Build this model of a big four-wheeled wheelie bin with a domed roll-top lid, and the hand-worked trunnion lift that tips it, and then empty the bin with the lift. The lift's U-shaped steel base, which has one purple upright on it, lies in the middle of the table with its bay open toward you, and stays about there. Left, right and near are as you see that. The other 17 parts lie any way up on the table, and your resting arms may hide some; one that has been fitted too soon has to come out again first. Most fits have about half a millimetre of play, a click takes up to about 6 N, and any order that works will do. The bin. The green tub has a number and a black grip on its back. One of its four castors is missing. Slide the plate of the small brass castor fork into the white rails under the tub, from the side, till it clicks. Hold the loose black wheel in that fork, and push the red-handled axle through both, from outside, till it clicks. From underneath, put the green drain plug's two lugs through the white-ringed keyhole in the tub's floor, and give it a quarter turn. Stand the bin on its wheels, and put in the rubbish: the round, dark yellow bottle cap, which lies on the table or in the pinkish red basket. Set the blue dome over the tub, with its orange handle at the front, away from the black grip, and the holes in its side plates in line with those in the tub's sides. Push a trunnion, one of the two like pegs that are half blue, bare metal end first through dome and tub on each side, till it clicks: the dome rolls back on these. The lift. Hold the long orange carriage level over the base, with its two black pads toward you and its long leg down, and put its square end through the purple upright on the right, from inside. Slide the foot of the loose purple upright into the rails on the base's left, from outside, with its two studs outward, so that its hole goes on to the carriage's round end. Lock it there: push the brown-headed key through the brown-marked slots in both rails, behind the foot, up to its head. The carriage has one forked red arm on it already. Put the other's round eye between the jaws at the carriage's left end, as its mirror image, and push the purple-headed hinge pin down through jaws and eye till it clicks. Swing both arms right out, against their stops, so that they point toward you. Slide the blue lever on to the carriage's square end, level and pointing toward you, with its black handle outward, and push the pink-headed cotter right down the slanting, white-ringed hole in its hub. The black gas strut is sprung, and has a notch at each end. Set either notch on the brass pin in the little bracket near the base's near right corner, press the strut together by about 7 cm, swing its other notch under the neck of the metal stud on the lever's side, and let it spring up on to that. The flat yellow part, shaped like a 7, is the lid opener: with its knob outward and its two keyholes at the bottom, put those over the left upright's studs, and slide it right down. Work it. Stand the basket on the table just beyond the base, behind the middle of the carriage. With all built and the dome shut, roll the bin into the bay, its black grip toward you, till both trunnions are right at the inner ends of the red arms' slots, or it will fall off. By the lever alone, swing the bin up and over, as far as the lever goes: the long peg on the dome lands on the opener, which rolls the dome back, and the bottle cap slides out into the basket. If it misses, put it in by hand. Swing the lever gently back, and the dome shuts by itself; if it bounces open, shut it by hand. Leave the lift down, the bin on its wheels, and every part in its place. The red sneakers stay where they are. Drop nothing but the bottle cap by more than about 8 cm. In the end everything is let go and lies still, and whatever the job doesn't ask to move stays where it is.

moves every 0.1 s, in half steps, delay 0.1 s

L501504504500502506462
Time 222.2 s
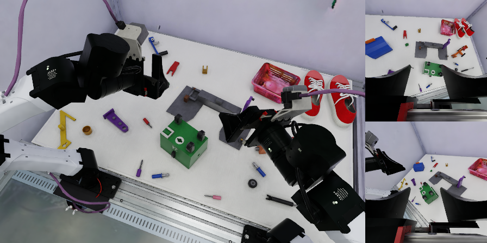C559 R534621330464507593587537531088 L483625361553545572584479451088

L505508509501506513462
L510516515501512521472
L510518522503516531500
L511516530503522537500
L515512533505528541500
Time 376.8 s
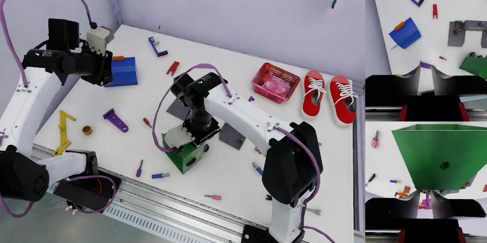C559 R521674342498600498439500579029 L443649384536568564588499452030

R496500495
R496500495
R496500495
R496500495
R495498493
R495498493
R496498495
R494498496
R494498496
R494498496
R494498496
R494498496
R494498496
R494498496
R495498498
R495498498
R496498500
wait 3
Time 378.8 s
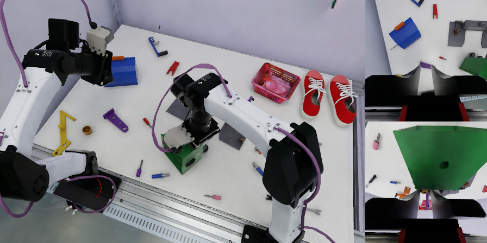C559 R520674341496600497439500579029 L443649384536568564588499452030

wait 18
R500498500
R499498498
hold
R499498496
hold
hold
hold
hold
hold
hold
hold
hold
hold
R504500500
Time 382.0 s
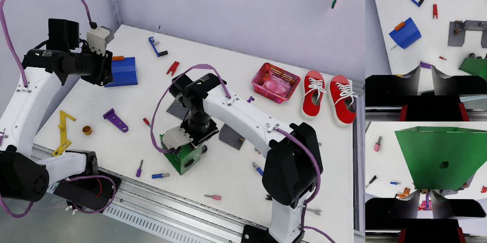C559 R519673341496600497439500579029 L443649384536568564588499452030

R504500500
R504500500499500498514
R504500500499500498506
R504500500499500498505
R505500502
R508500503
R508500503
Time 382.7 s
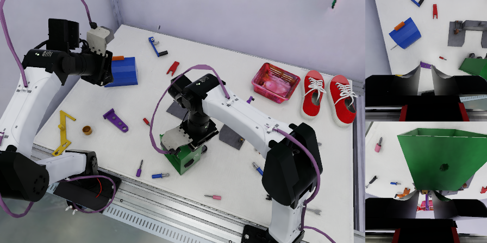C559 R519673340496600497438500579034 L443649384536568564588499452030

R508500503
R508500503
R508500503
R508500505
R510498505
R511498507
R511498507
R512498508
R512498508
R512498508
R512498508
R512498508
R512498508
R512498508
R509498507
R507498506
R504498505
R501498504
R501498504
R500498504
R500498504
R500498504
R501498504
R501498504
R500500504
R500500504
R501498504
R501498504
R501498504
R500500504
R500500504
R501500504
R501500504
R501500504
R501500504
R501500504
R501500504502500499466
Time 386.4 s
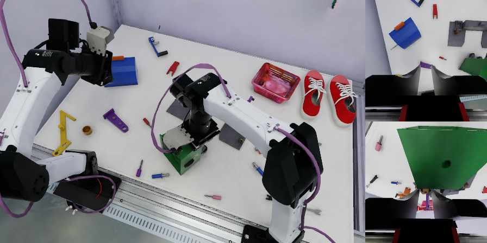C559 R519673341496600496439501579034 L443649384536568564588499452030

R501500504502500499466
R501500504502500499473
R501500504502500499473
R500500504502500499473
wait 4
R497500503
R494500502
R494500502
R496502500
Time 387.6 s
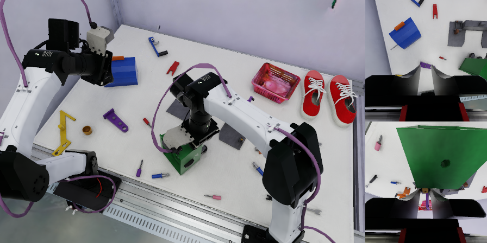C559 R519673341496600497439500579028 L443649384536568564588499452030

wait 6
R498502501500502500514
R498502501500500500510
R500502500500500500509
hold
hold
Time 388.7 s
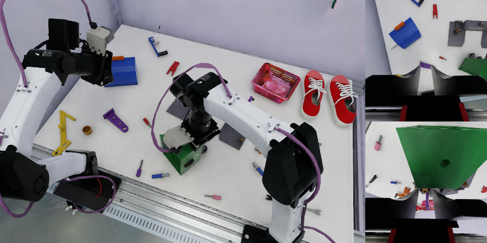C559 R519673341496600497439500579038 L443649384536568564588499452030

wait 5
R502484499 L503506501495498498512
R502466499 L506510500490494495512
R504440500499506503500 L513520499480488493509
R513424499498510505500 L517526500472484489500
R527446492494520513500 L521532499465476488500
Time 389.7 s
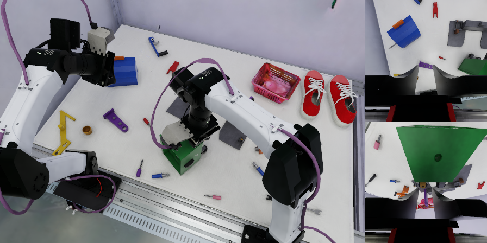C559 R518665343493600501439495579038 L444652384535571560589494455042

R539474485490532519500 L525532497462472484500
R543494479487540528500 L528530496460466485500
R538492477490542536500 L528530494458464486500
R524484480495542543500 L528530494457462488500
R514482486498540546500 L527532492456460491500
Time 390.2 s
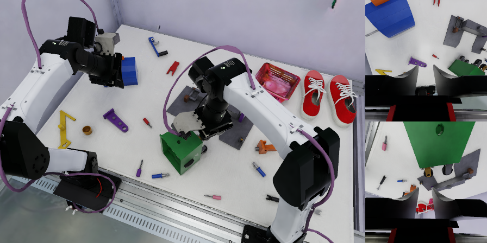C559 R528663341483599498457495590038 L449660384533582547594478473042

R511486489499540548500 L526532490457458495500
R510490492499540548500 L526534490458456497500
R507490491500540549500 L525534488459456499500
R506486493502540551500 L524534489458454501500
R503482492505538552500 L524534489459454505500
